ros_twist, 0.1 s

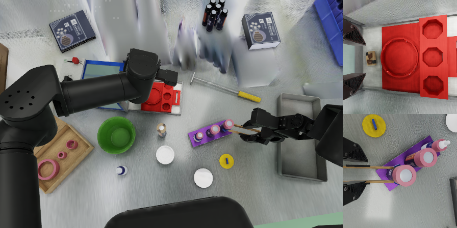R 301 -295 85, 12 34 -93, 95 -32 0, 34. L 497 123 73, 3 24 -97, -99 15 1, 51. Camera 176 -2 830, 27 -1 -96, -5 -100 0

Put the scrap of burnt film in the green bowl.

right_twist: {linear: {x: 0.000, y: 0.000, z: 0.000}, angular: {x: 0.00, y: 0.00, z: 0.00}}
right_gripper: {position: 0.020}
left_twist: {linear: {x: 0.000, y: 0.006, z: -0.002}, angular: {x: 0.00, y: 0.00, z: 0.00}}
left_gripper: {position: 0.052}
